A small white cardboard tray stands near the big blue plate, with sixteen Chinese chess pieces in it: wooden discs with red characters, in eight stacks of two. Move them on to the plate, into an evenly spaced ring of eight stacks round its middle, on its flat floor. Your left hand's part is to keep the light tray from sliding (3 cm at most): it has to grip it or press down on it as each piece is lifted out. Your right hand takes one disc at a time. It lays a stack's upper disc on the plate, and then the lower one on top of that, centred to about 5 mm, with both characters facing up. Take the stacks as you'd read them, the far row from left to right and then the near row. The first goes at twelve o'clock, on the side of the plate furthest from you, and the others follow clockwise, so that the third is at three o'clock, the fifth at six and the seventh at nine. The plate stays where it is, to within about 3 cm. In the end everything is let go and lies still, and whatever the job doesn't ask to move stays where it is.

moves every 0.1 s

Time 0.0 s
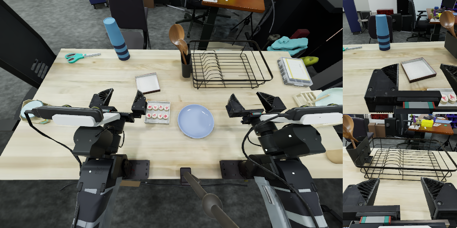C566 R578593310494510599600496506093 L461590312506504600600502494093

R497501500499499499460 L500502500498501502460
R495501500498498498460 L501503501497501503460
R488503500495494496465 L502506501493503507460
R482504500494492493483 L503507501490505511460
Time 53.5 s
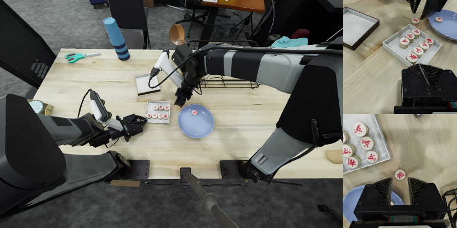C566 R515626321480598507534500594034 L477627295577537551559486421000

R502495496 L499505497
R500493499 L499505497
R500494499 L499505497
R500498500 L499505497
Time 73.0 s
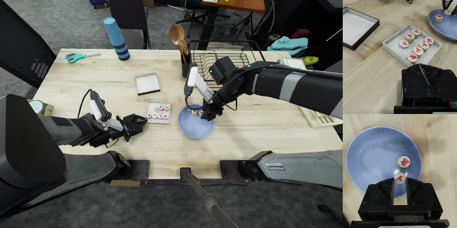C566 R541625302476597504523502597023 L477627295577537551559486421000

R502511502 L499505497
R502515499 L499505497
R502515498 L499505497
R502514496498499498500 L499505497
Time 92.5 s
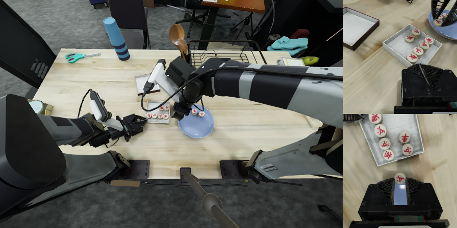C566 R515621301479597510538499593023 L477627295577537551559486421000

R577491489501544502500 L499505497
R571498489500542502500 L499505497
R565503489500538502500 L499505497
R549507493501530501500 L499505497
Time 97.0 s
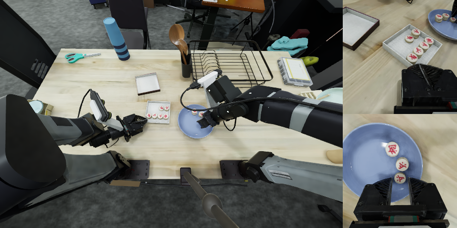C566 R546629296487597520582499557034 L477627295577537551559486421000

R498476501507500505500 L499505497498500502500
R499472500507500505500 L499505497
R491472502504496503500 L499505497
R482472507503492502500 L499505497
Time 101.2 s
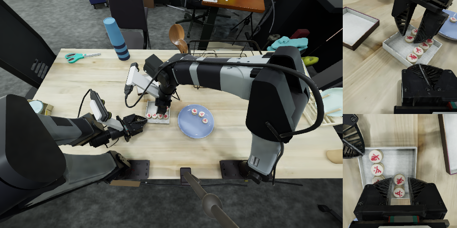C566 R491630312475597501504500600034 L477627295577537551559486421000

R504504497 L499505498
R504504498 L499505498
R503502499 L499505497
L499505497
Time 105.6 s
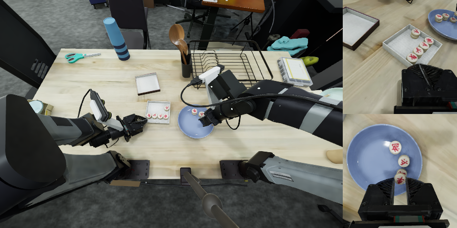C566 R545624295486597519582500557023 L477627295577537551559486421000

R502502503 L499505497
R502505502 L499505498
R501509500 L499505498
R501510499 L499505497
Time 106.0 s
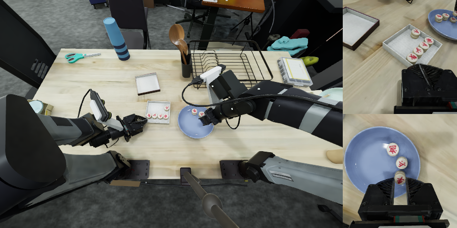C566 R545625296486597521583500556023 L477627295577537551559486421000

R501511498 L499505497
R500510498498498499500 L499505498
R500509497498498499500 L499505497
R500507497497498499500 L499505497498500502500
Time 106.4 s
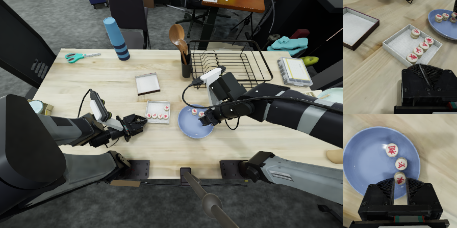C566 R546626296486597522583500556023 L477627295577537551559486421000

R500506497497498498500 L499505497
R500505497498498499500 L499505497
R500505498498498499500 L499505498
R499503498 L499505498
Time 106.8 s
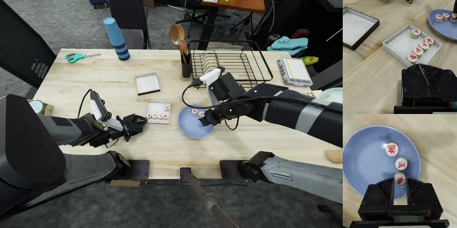C566 R546627296486597520583500556023 L477627295577537551559486421000

R499503498 L499505497
L499505497
L499505497
L499505498
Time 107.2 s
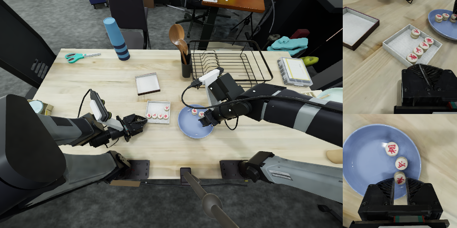C566 R546627296487597520582500557023 L477627295577537551559486421000

R499500499499499500514 L499505498
R499500499499499500514 L499505497
R499499500500500500509 L499505497
L499505498
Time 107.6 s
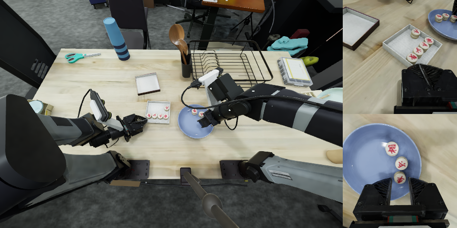C566 R546628296487597519582500557036 L477627295577537551559486421000

L499505498
L499505497498500502500
R499491501503500502500 L499505497
R498483502505500504500 L499505497
R496475503506499504500 L499505498
R494471504505498504500 L499505498
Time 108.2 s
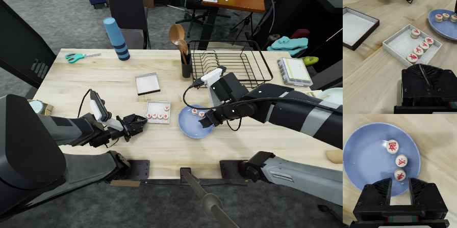C566 R547625295486597521582500557036 L477627295577537551559486421000

R480473511504491503500 L499505497498500502500
R465474518504484503500 L499505497
R446482521503472502500 L499505497498500502500
R435492520501464500500 L499505498
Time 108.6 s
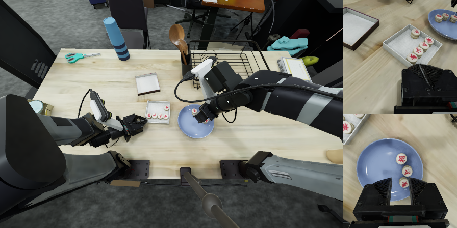C566 R539619299483596521575499567036 L477627295577537551559486421000

R426498521500457500500 L499505497
R420498523501454501500 L499505497
R423501522501454501500 L499505498
R427504519502456501500 L499505497
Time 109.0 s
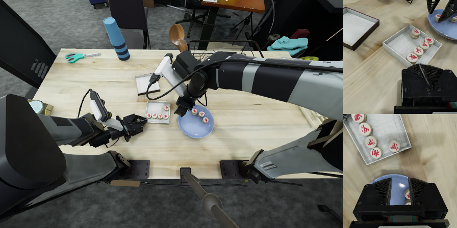C566 R513621308478597508535500594036 L477627295577537551559486421000

R443507514502464502500 L499505497498500502500
R455509509502471502500 L499505498
R473506503501481502500 L499505498
R483504501501488502500 L499505497498500502500
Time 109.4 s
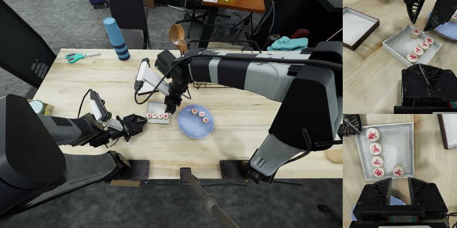C566 R502625311477597503510499600036 L477627295577537551559486421000

R489500499500493502500 L499505497
R490498500500496503500 L499505497
R490498500500497503500 L499505497
R491498500500497502500 L499505498
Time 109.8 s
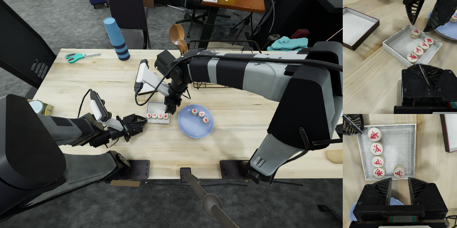C566 R501626311477597502507499600036 L477627295577537551559486421000

R491498500500498502500 L499505498
R491498500500498502500 L499505497
R492499499 L499505497
R494499499 L499505498
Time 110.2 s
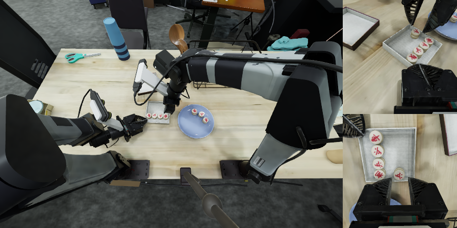C566 R500625311476597502505499600036 L477627295577537551559486421000

R497499500 L499505497
L499505497
L499505498
L499505497
L499505497498500502500
R500503499 L499505498498500502500
R500506497499500499500 L499505497
R500509497 L499505497
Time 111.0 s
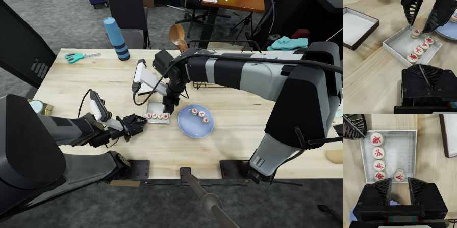C566 R499625311475597501504500600036 L477627295577537551559486421000

R500511498498500498500 L499505498
R501510499 L499505498
R501508499 L499505497
R500503500 L499505497
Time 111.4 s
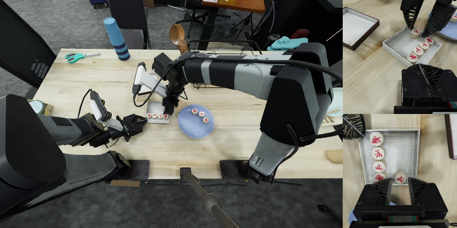C566 R499628311477597500504501600036 L477627295577537551559486421000

L499505498
L499505498
L499505497
L499505497
L499505498
L499505498
L499505497
L499505497
L499505497
L499505497
L499505498
L499505498
L499505497498500502500
L499505497
L499505497
L499505497
L499505498
L499505498
L499505497
L499505497
L499505497
L499505498
L499505498
L499505497498500502500
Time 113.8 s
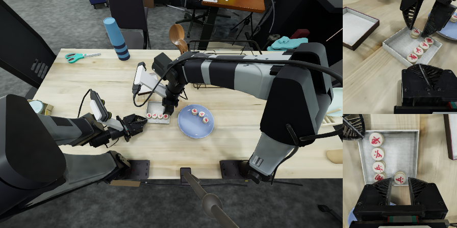C566 R499628311477597500504501600036 L477627295577537551559486421000

R501501499499500500480 L499505497
R501501499499500500480 L499505498
R501501499500500500490 L499505498
R501501499500501500494 L499505497498500502500
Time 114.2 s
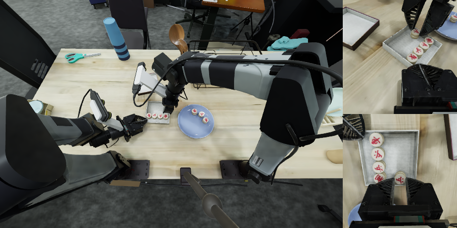C566 R499628311477597500504501600023 L477627295577537551559486421000

R501501499500501500494 L499505497
R501501499500500500494 L499505497
R500490500502500502504 L499505498
R498479502504500504500 L499505498
R498471503505500505500 L499505497
R497463504507500506500 L499505497
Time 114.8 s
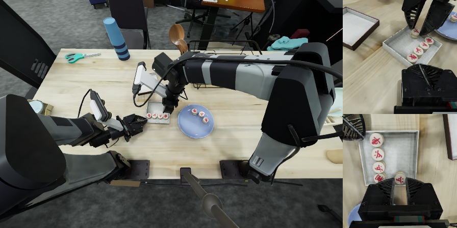C566 R498627311475597501504500600023 L477627295577537551559486421000

R506461499506495507500 L499505497
R516464492505490506500 L499505498
R537475479503479503500 L499505498
R553483472501470501500 L499505497
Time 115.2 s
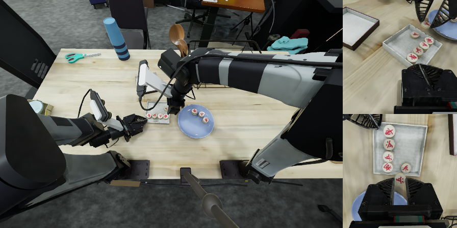C566 R505621305473596498492500600023 L477627295577537551559486421000

R568489466501462500500 L499505497
R570490463502456501500 L499505498
R567495463503454502500 L499505497
R562499466504455502500 L499505497
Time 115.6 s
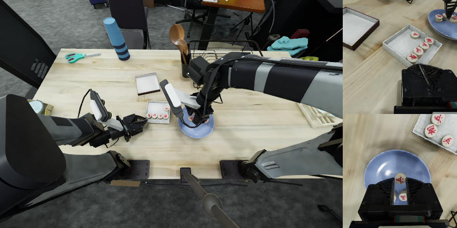C566 R529622292480597484456506590023 L477627295577537551559486421000

R549503474504462503500 L499505497
R538505481504469502500 L499505497
R522503493505479502500 L499505498
R512501499504487502500 L499505498498500502500
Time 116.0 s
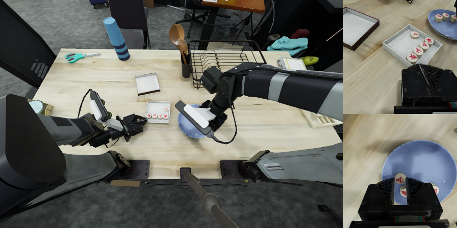C566 R540625285483596478434506575023 L477627295577537551559486421000

R507497504505494501500 L499505497
R506495505504497501500 L499505497
R505494505504499500500 L499505498
R504494506504500500500 L499505498
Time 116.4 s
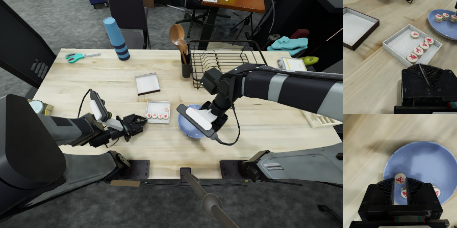C566 R541626284484596477430505571023 L477627295577537551559486421000

R504494506504500500500 L499505497498500502500
R504494506504500500500 L499505497
R504495506504500500500 L499505498
R503497504 L499505497
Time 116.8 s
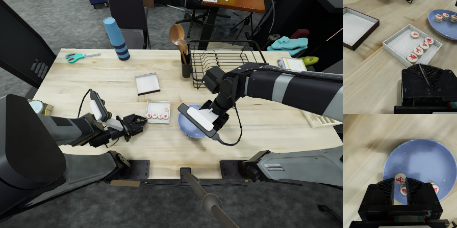C566 R541625285484597480429503571023 L477627295577537551559486421000

R502498502 L499505497498500502500
L499505497
L499505498
L499505498
L499505497498500502500
R499503500 L499505497498500502500
R499507499 L499505498
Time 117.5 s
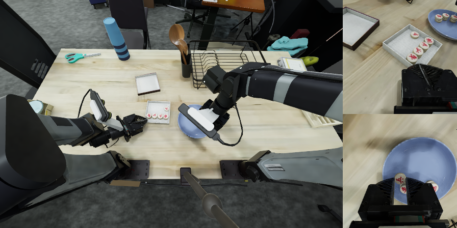C566 R542625286484597482429502571023 L477627295577537551559486421000

R500511497 L499505498
R501514495 L499505497498500502500
R501513496 L499505497
R501511496 L499505498
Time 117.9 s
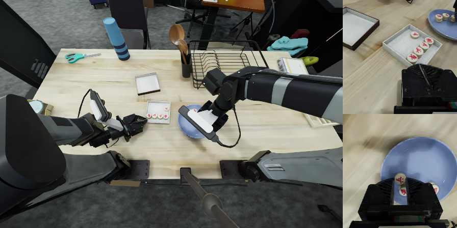C566 R542627286483597483429500571023 L477627295578537551559486421000

R501508495497500499500 L499505497
R501507495497500499500 L499505497
R501507495497500499500 L499505497
R501506495497500499500 L499505498
R501506496497500499500 L499505497
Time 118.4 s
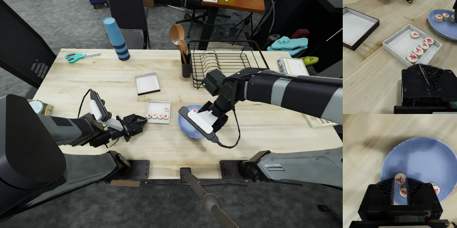C566 R542628286483597483429500571023 L477627295578537551559486421000

R500505497497500499500 L499505497
R500504497 L499505498
R500502498 L499505498
L499505497498500502500
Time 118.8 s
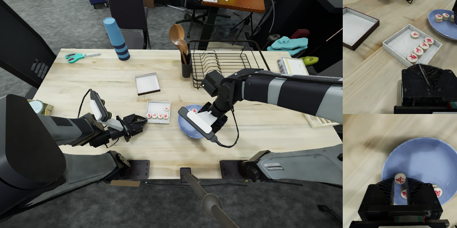C566 R542629285484597481429502571023 L477627295578537551559486421000

L499505497
R499500499500500501514 L499505497
R499500499500500501510 L499505497
R499499499500500501506 L499505498
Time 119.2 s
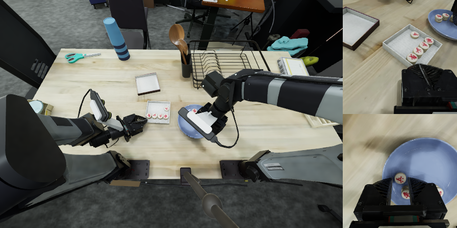C566 R542630285484597481429503571034 L477627295578537551559486421000

R498499500 L499505498
R498499501 L499505497498500502500
L499505497
R499491501503500502500 L499505498
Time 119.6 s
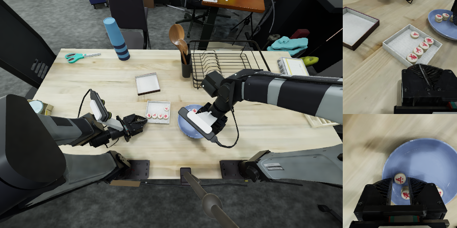C566 R542630285484597481429502571034 L477627295578537551559486421000

R499484502505500503500 L499505497498500502500
R498476503507500504500 L499505497498500502500
R499472502507500504500 L499505497
R490472507505505503500 L499505497
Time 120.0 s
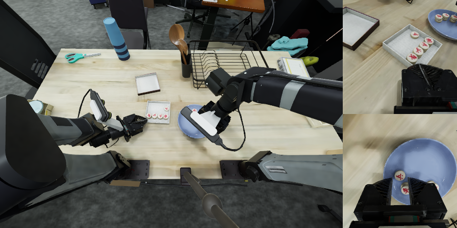C566 R542624285481597485430497571034 L477627295578537551559486421000

R480472515504510502500 L499505498
R460477529502521502500 L499505498
R445485535500530501500 L499505497
R434495539496540500500 L499505497
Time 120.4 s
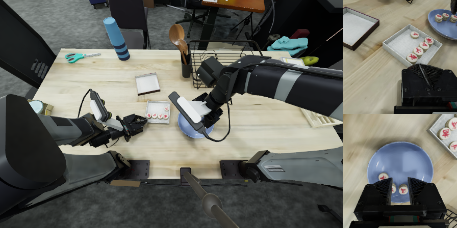C566 R530620293477597491443494582034 L477627295578537551559486421000

R427498543495546501500 L499505497
R428501544496548501500 L499505497
R433504542496548501500 L499505497498500502500
R448507534497541500500 L499505498
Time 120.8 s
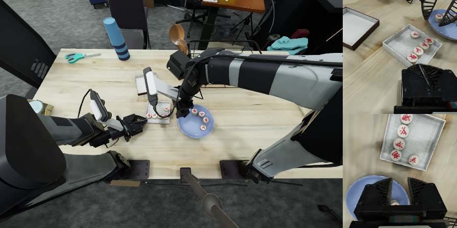C566 R507622305473596497481498598034 L477627295578537551559486421000

R461509529498534499500 L499505498
R478506519500522499500 L499505497
R487503513502514499500 L499505497
R492498509503508499500 L499505498
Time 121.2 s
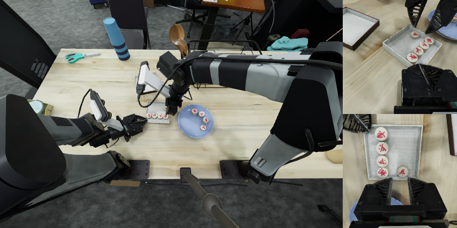C566 R501626309473596500502501600034 L477627295578537551559486421000

R493497507503504499500 L499505497
R493497506503502499500 L499505497498500502500
R493497506503502499500 L499505498
R493496506503501500500 L499505497498500502500
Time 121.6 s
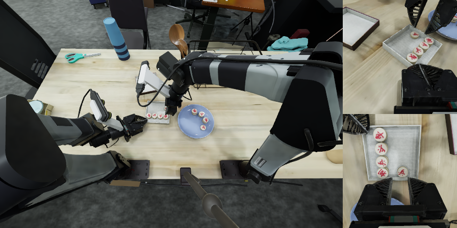C566 R501626310473596500504501600034 L477627295578537551559486421000

R493496507503501500500 L499505497498500502500
R495496506503501500500 L499505497498500502500
R497498504 L499505497
R499499502 L499505498
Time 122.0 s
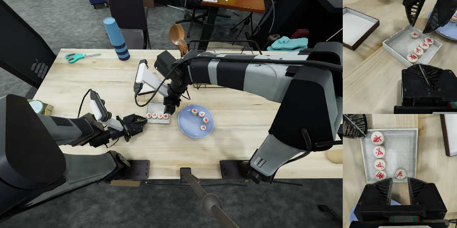C566 R499625311474596502505499600034 L477627295578537551559486421000

L499505498
L499505497498500502500
L499505497
L499505498
L499505498
R499504499499500499500 L499505497498500502500
R498508499 L499505497
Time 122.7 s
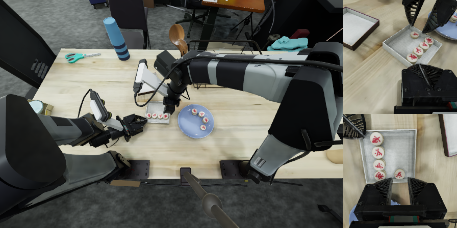C566 R499626311474596503506498600034 L477627295578537551559486421000

R498513499498500498500 L499505497
R499516498498500498500 L499505497
R500513499 L499505497
R500509499 L499505498
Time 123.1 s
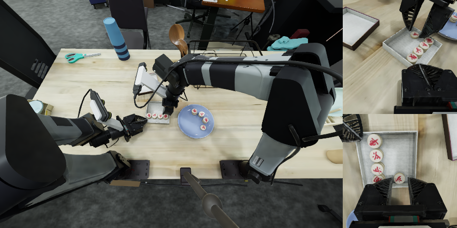C566 R498629312475597502506499600034 L477627295578537551559486421000

R502506498 L499505498
R503505497 L499505497
R503505496 L499505497
R503505496 L499505497
R503505496 L499505498
R503505496 L499505498
R503505496 L499505497498500502500
R503505497 L499505497
R504505497 L499505498
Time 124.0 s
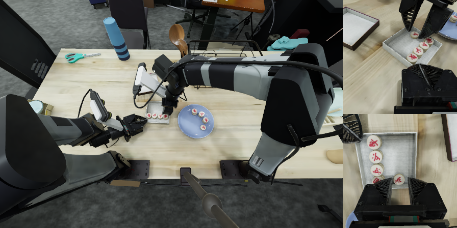C566 R498630312475597502506499600034 L477627295578537551559486421000

R503504497 L499505497
R503504497 L499505497498500502500
R502502498 L499505497
L499505498
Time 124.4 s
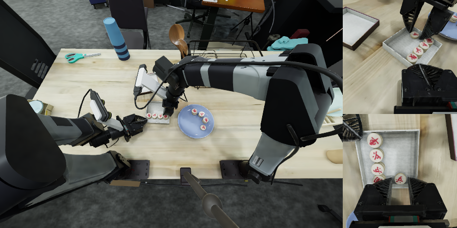C566 R499631311476597501506500600034 L477627295578537551559486421000

L499505498
L499505497
R500500500499500499483 L499505497
R500500500499500499483 L499505497498500502500
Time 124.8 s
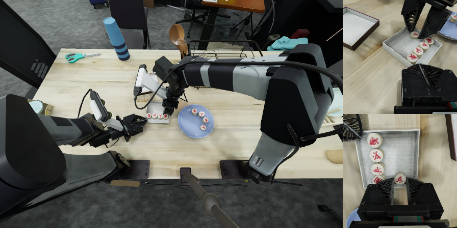C566 R499631311476597501506500600025 L477627295578537551559486421000

R500499500500500500492 L499505497
R500499501500500500494 L499505498
R500499501500500500494 L499505498
R500499501500500500494 L499505497498500502500
R498488502502500502504 L499505497
R496477504504500504500 L499505497
R494469506506500506500 L499505498
R493461508508500508500 L499505498
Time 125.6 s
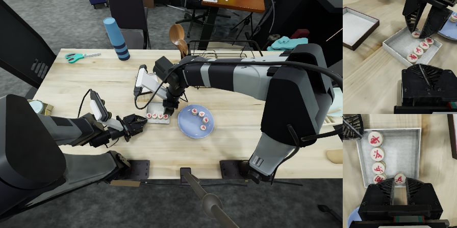C566 R499630310476597501506501600023 L477627295578537551559486421000

R500455504508495509500 L499505497498500502500
R509453498508490509500 L499505497
R531461484505479507500 L499505497498500502500
R550473471502470504500 L499505498
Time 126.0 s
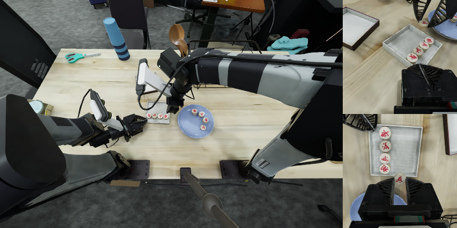C566 R505621307473596501495497600023 L477627295578537551559486421000

R567485461500461501500 L499505498
R570491457500454501500 L499505497498500502500
R567497456501452502500 L499505497
R562503460502452503500 L499505498
